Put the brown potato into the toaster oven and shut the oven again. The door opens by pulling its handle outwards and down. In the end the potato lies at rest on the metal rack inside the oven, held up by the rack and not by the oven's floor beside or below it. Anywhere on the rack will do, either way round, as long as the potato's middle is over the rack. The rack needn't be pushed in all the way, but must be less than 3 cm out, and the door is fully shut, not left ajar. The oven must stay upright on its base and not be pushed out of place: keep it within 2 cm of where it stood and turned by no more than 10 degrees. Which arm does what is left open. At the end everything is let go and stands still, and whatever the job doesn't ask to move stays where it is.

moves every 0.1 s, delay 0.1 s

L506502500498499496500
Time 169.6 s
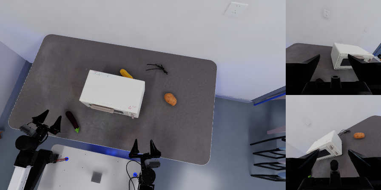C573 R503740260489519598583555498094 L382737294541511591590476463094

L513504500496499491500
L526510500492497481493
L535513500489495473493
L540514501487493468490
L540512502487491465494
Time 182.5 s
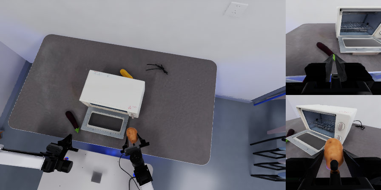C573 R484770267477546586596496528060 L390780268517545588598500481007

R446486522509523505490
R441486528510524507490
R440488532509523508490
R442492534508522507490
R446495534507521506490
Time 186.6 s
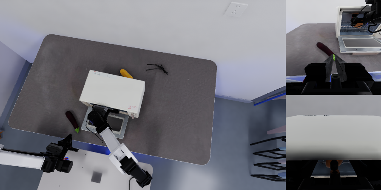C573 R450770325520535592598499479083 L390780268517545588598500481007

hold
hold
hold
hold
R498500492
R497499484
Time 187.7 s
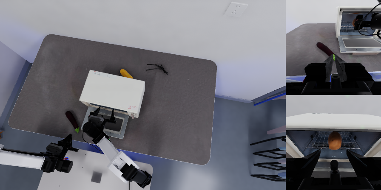C573 R445770307518536592598498482083 L390780268517545588598500481007

R512493453
R527491458 L505504501
R537490461 L511508502
R550487466501502501505 L523516503
R556486468501501501505 L531522503
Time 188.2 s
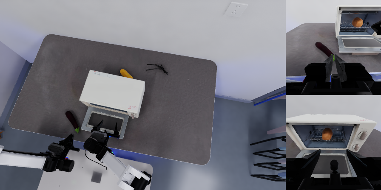C573 R455766286518536592598498481084 L392782268517545588598500481007

R560486469501501500505 L537525503
R560488470 L539525504
R560488469 L534520508
R560489469 L529515513
R558491470 L520509519
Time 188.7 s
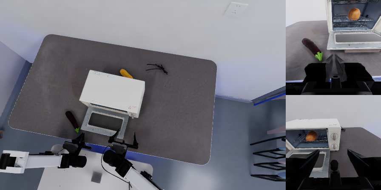C573 R480760273519534592598501480089 L405792270516545588598502481007

R556493471 L514505522
R542496477498499497505 L508503518
R528499484498499497505 L505502512
R513501492 L503501506
R505501497 L501500503
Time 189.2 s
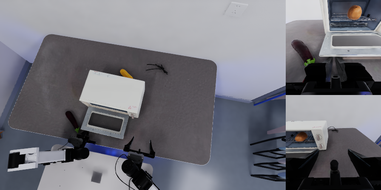C573 R502755262519534592598501479093 L411795278517546587598500481007

hold
hold
hold
L500491502
L500483503
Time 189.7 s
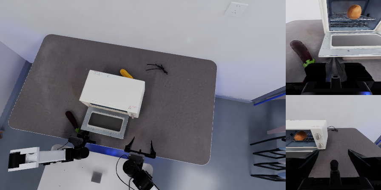C573 R503755261519535592598499480093 L411795279518546587598501480007

L500473504504499499500
L501469504507500499500
L501461509510499499500
L502455513512499499500
L503452520513499498500
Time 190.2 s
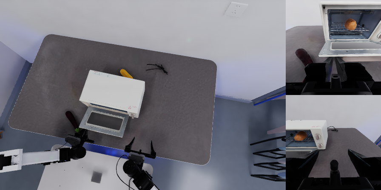C573 R503755261519535592598500480093 L412784280519541589598499479007

L505452525513499498500
L507455530512499498500
L510458532511500497500
L511465534507501498500
L513471535503502499500
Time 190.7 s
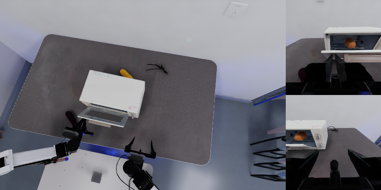C573 R503755261519535592598500480093 L414764295517523596598500482007

L513480533
L512488531500503500500
L510494525
L509494520
L507496511
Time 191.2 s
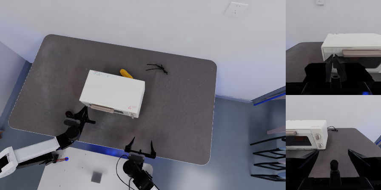C573 R503755261519535592598500480093 L417756309518521596598500482007

L505497504
L504499501
L504498500
L504498500
L503498500
L503499500
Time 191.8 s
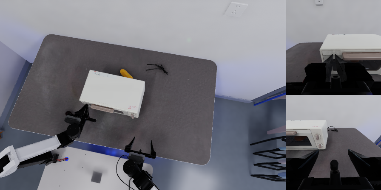C573 R503755261519535592598500480093 L418756311518521596598500481007

hold
hold
hold
hold
L499499495500500500510
L498498490500500501510
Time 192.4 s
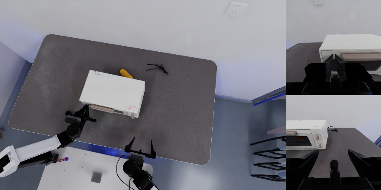C573 R503755261519535592598500480094 L419756311520521596598499480009

L494497479500500501529
L490498472499499501524
L488498468499498501537
L488498468499498501525
L488499469499498501535
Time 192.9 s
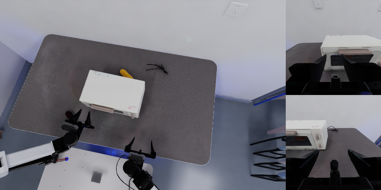C573 R503755261519535592598500480093 L418752300522520596598499478056

L488499470499498501524
L489500478499497501521
L490501486500497502509
L493502494500498501505
L495502498
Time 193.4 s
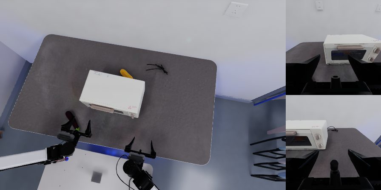C573 R503755261519535592598500480094 L415751289521520596598499479093

L496503499
L497503499
L497502500
L497502500
L497502500
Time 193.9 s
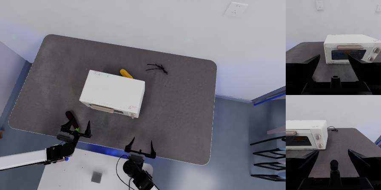C573 R503755261519535592598500480093 L415751289521520596598499479093

L498501500
hold
hold
hold
hold
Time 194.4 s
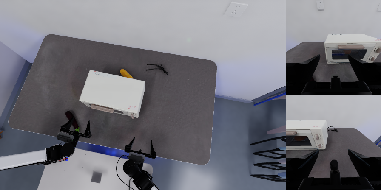C573 R503755261519535592598500480093 L414751289520520596598500480093

hold
hold
hold
hold
hold
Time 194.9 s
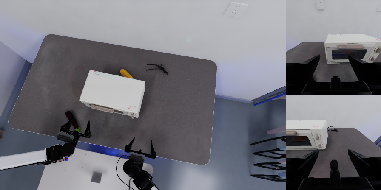C573 R503755261519535592598500480093 L414751289520520596598500480093

hold
hold
hold
hold
hold
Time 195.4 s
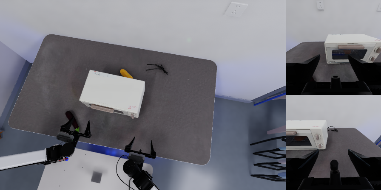C573 R503755261519535592598500480093 L414751289520520596598500480093

done
